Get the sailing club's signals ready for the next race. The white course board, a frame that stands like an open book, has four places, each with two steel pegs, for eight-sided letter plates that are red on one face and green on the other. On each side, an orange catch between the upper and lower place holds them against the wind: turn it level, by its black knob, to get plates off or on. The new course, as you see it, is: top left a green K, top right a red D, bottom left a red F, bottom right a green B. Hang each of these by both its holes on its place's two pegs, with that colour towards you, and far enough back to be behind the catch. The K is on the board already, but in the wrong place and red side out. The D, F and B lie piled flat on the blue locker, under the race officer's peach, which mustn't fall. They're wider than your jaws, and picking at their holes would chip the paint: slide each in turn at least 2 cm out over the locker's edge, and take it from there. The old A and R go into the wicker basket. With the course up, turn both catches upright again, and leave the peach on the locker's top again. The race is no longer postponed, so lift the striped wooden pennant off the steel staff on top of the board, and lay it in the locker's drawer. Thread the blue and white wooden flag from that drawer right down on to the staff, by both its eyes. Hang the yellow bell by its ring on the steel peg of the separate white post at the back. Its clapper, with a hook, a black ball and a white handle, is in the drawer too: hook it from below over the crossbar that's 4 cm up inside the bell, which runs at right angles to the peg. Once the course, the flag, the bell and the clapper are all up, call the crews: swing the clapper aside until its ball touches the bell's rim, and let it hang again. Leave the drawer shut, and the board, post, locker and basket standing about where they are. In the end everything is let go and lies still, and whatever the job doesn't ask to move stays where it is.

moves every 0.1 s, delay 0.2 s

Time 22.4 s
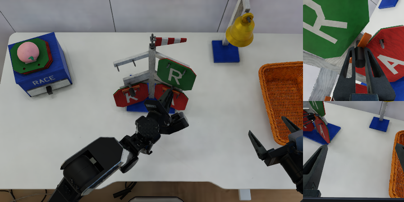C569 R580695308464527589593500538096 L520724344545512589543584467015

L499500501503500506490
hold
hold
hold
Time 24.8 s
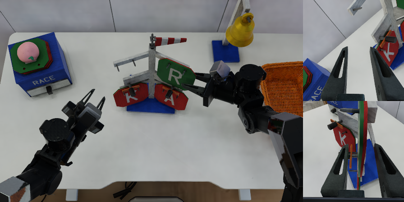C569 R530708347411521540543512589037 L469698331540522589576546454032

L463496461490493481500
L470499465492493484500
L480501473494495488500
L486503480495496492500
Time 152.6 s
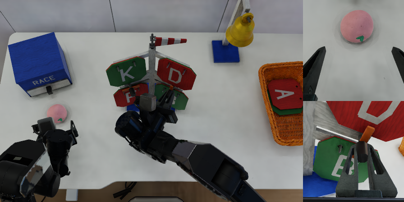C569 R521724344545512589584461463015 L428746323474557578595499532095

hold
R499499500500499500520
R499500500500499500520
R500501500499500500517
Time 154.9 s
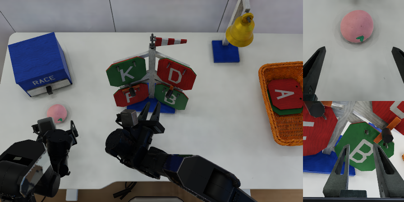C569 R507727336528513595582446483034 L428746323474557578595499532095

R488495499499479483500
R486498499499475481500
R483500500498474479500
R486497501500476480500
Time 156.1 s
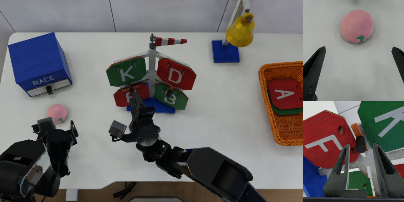C569 R491723341466512593532408523034 L428746323474557578595499532095

R500501507
R501500502
R501501502
R501501501
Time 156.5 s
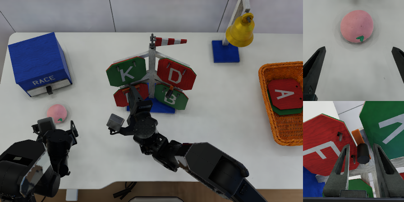C569 R489723346466512593532408523034 L428746323474557578595499532095

hold
R501501501
hold
R501501501500500500466
R500500501500500500466
R500500500500500500480
R500501500499499500486
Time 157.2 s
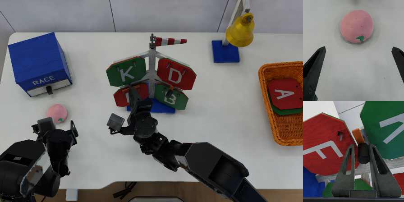C569 R490724346467512593532408523021 L428746323474557578595499532095

R500501500500499500486
R500501500500499500486
hold
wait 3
R500500500498501507490
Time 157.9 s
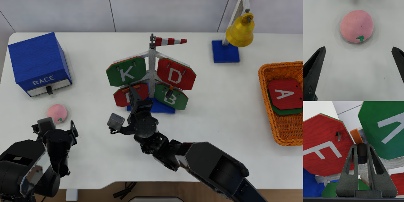C569 R490723346466512593533408523015 L428746323474557578595499532095

R500500500495502513490
R500500500492503523490
R500501500490504530490
R500501499487505536490
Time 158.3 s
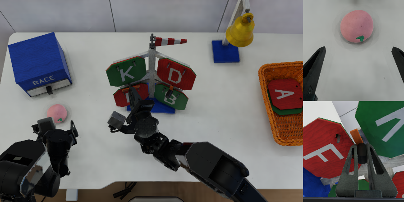C569 R490723346466511593546415527015 L428746323474557578595499532095

R500501499486505540490
R500501499486505541490
R499501499486505541490
R499501499487505538490
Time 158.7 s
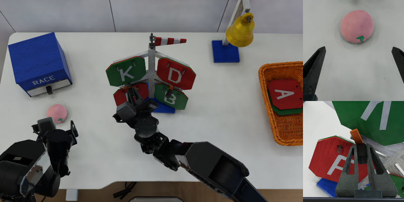C569 R490723346466511593584458535015 L428746323474557578595499532095

R499501499488505534490
R499501499490504528490
R499502499492503523490
R499502499494502516490
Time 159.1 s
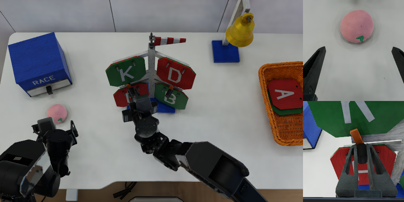C569 R490723346466511593594514532015 L428746323474557578595499532095

R499502499496501512490
R499502499497501506490
R499502499
R499502499
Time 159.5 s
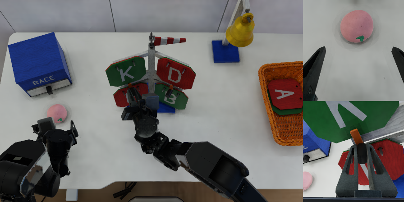C569 R490723346466512593589537527015 L428746323474557578595499532095

R499502498
R499502498
R499502499
R500502499
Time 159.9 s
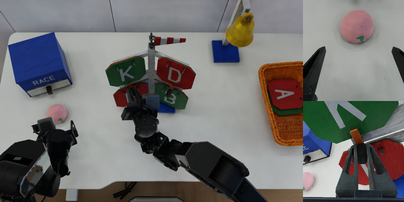C569 R490723346467512593589538527015 L428746323474557578595499532095

hold
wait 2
L497506508
L495512517
L491519524
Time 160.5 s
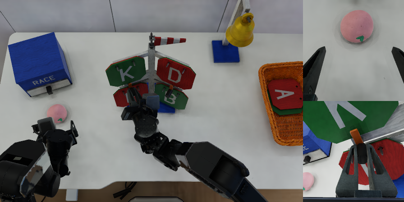C569 R490723346467512594589538527015 L428746323474557578595499532095

L490521528
L489522529
L490521529
L492517524
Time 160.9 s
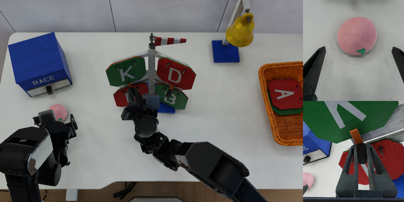C569 R490723346467512594589538526015 L425753332474558578595500531095

L493513519
L496506510
L498502504
hold
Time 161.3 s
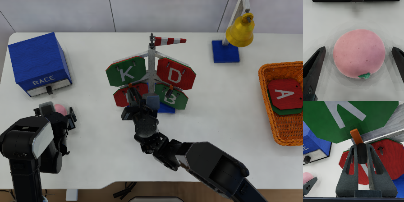C569 R490723346467512594589538526015 L422759340474558577595500532095

L500499502
L500498502
L500498502
hold
hold
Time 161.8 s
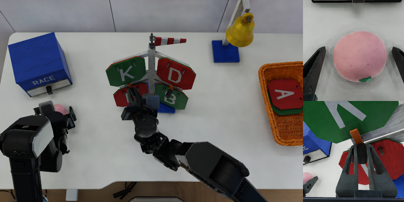C569 R490723346467512594589538526015 L422760340474558577595500532095

L500500500500500500492
L500500500500500500492
L500500500500500500484
L500500500500500500484
L500500500500500500484
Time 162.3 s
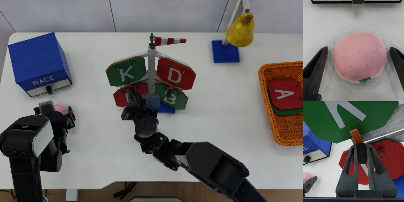C569 R490723346467512594589538526015 L422759341474558578595500532089

L500500500500500500484
L500500500500500500484
L500500500500500500484
L500500500500500500484
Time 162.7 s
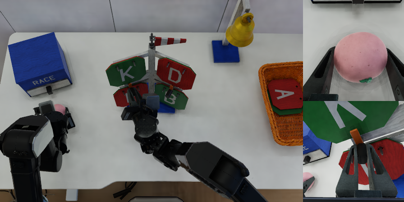C569 R490723346467512594589538526015 L422759341474558577595500532063

L500500500500500500484
L500500500500500500492
L500500500500500500492
L500500500500500500492
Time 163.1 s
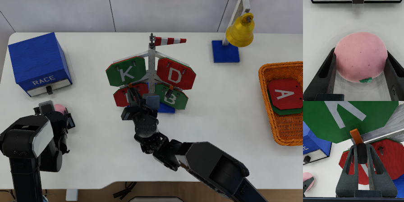C569 R490723346467512594589538526015 L422759341474558577595500532058

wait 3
R500500500500500500520 L500488500
R499500500500500500520 L500476500
R500499500501500501517 L502458509503499498490
R501493501 L503450518505498497490
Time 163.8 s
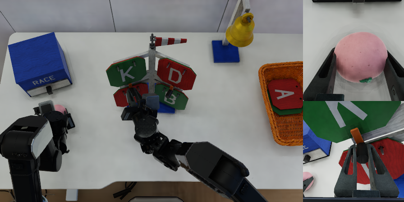C569 R490724346466513593589537527024 L422758340474559576595501532058

R505491489 L501440528507498498490
R509492477 L499435534507497499490
R516491468500500499500 L493433540506498502490
R523489465501499499500 L488436543505499505490
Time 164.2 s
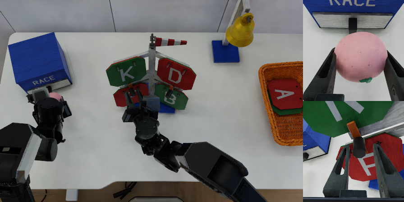C569 R491725344467513593589537527034 L423741347473557578594498534058

R541485471501499496500 L478447549502500508490
R555482476500498493500 L473458553500500510490
R562475478500498493500 L470478557499500507490
R565470479501499494500 L471496558497501503490
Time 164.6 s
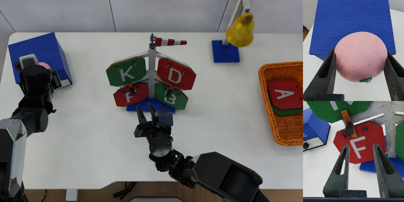C569 R502723332465515592590532529034 L417718363469552579594505534058

R563470477501499494500 L479512550497501495490
R563471477501499494500 L487518541498500490490
R564474478501499494500 L494522524499500492490
R566476480501500493500 L498524512500500495490
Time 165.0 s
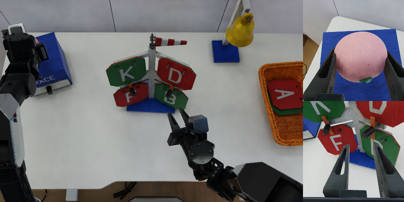C569 R525713324463519591592523532034 L407717383470555578595506532058

R568478482501500492500 L500525503
R569478483501500493500 L500524500
R569479484502501493500 L500515499
R568479484502501493500 L500510498
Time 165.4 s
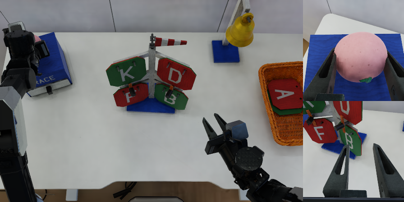C569 R546707318462523589592513536034 L406724388474556578595500532058

R558479485502502495500 L500503499
R551476487503504497500
R536479489504503498500
R527483492503503498500
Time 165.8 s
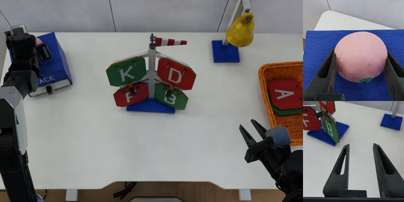C569 R571701311461528588592503540034 L406727388474557578595500532058

R514490496502502499500
R507493499502502500500
R502496500
R502497500
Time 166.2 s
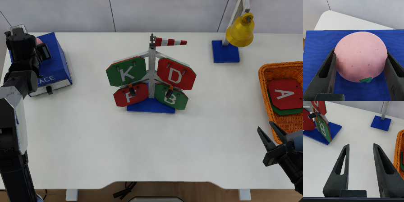C569 R579696308463527589592501538034 L406728388474556578595499532058

R502497500
R501497500
R500497500
R500498500
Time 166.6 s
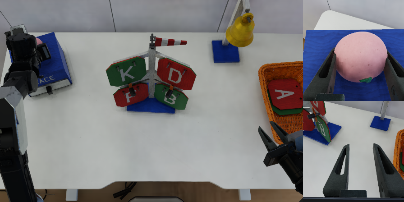C569 R580696308463527589592501538034 L406728388474557578595499532058

hold
hold
L500500500500500500538
L500500500500500500538
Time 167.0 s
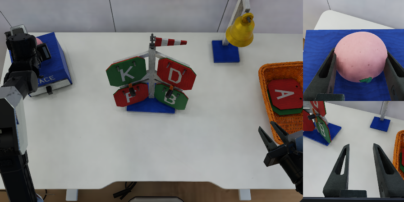C569 R580696308463526589592501538034 L406728388474557578595499532058

L500499501500500500528
L500499501500500500509
hold
L500498501
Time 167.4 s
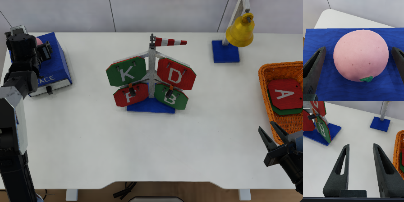C569 R580696308463526589592501538034 L406728387474557578595500532095

L500498501
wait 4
L503493491
L506486481
L510477469
L513470463
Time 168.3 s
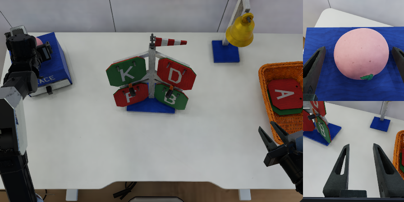C569 R580696308463526589592501538034 L406727386474558577595500532095

L519481455499502499500
L521493450498504498500
L520520447495503500500
L518537447495502502500
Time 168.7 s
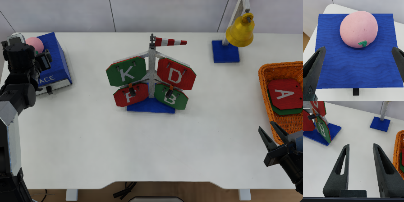C569 R580696308463526589592501538034 L411719372475557578595498531095

L514556456494500503500
L509563465494498503500
L504560480495498500500
L502556488494499496500
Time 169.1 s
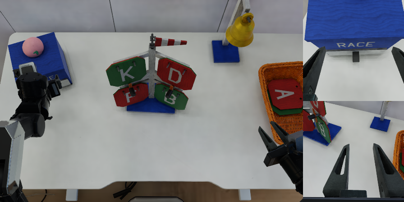C569 R580696308463526589592501538034 L417728356475559577595501530095

L498542503496499497500
L493533514
L493523518
L494517517
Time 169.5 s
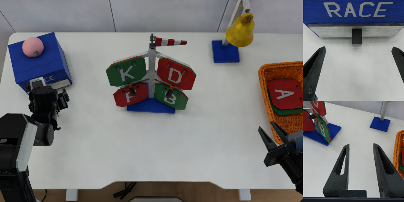C569 R580696308463526589592501538034 L418749353475564573595500532095

L497509510
L499503504
hold
hold
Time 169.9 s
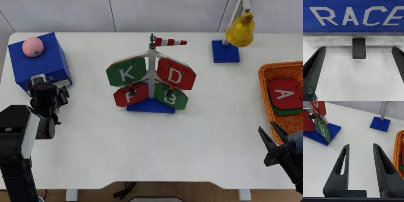C569 R580696308463526589592501538034 L416755358475564572595500533095

L500500500500500500460
L500501500500500500460
L500500500500500500460
L500501500500500499460
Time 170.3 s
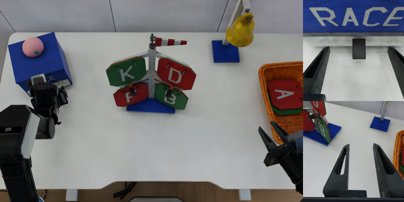C569 R580696308463526589592501538034 L416755358475564572595500533083

L500501500500500499460
L499501499500500500463
L500500500500500500479
L501500500500501500484
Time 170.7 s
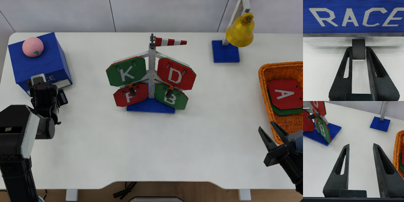C569 R580696308463526589592501538034 L416755358475564573595500532021

L501500500500501500484
L501500500500500500484
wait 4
L503500489
L507500479
L510501468
L511501463
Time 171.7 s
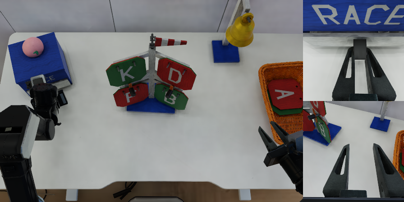C569 R580696308463526589592501538034 L416755357475564573594500533016

L511501461
L511501461
L511501462
L511501462
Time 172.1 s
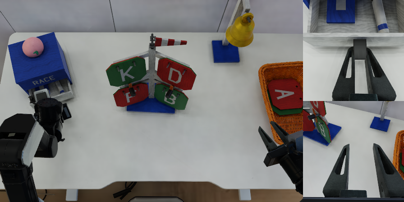C569 R580696308463526589592501538034 L420755346475563573594500533016

L509501468
L507501474
L504500486
L501500493
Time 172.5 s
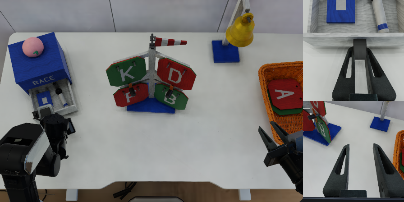C569 R580696308463526589592501538034 L425755332475564573594500533016

L500500497
L500500497
L500500497
L500500497
L500500498
hold
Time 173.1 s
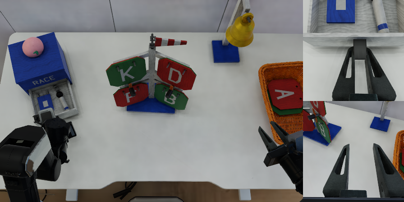C569 R580696308463526589592501538034 L426755330475564573594500533016

L500500499500500500540
L500500500500500500540
L499500500500500500540
L500500501500500500537
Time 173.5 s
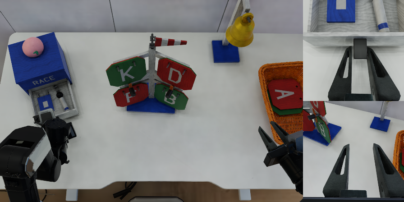C569 R580696308463526589592501538034 L426755330475564572594500533032

L500500501500500500523
L500500501501500500511
hold
hold
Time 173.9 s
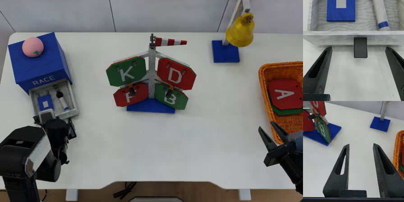C569 R580696308463526589592501538034 L426755329475564572595500533077

hold
hold
hold
hold
L502493493
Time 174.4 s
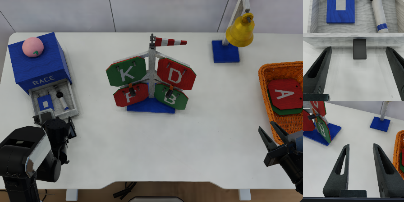C569 R580696308463526589592501538034 L426755330475564573595499533078

L504487486
L505476489499501500500
L504470496499501499500
L498463518500500498500
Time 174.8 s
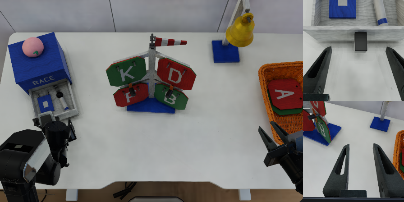C569 R580696308463526589592501538034 L426753326475565571595501533078

L494463533499500498500
L490464537499499498500
L490467532499499498500
L492474523
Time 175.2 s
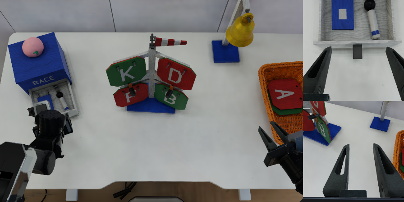C569 R580696308463526589592501538034 L426744329477569568595501531078

L494479517
L497489509
L498493505
L499497501
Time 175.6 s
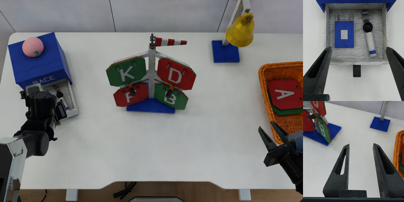C569 R580696308463526589592501538034 L423735338477571567595500532078

L500497501
L500497501
L500497501
L500497501
L500498501
hold
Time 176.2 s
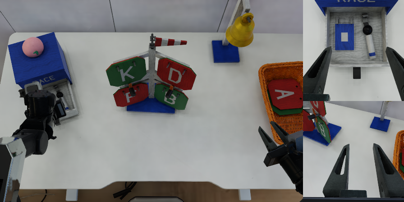C569 R580696308463526589592501538034 L423734339477570567595500532078

hold
hold
L503508506495497498460
L507517512491495496460
L512529520486492495465
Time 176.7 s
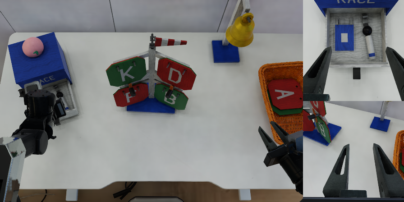C569 R580696308463526589592501538034 L423734339477571567594499533072

L516539522482489494485
L513538521486492496495
L507535518491496498500
L501530511495498499500
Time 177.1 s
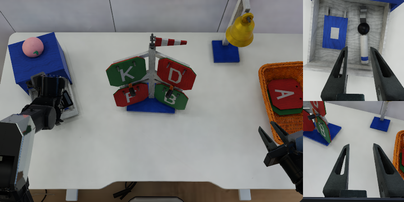C569 R580696308463526589592501538034 L426744346477583550589498545032

L498526510
L498522505
L498519501
L500511498
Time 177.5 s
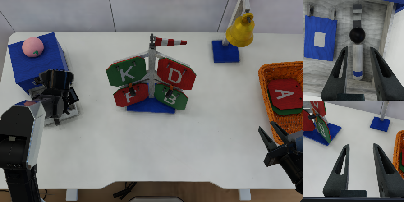C569 R580696308463526589592501538034 L427754351477586545588499547032

L500507497
L500503498
L500503499
L500503499
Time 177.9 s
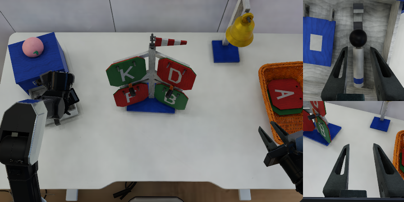C569 R580696308463526589592501538034 L427757351477586545588499547032

L500503499
L500503499
L500502499
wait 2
L500500500500500500467
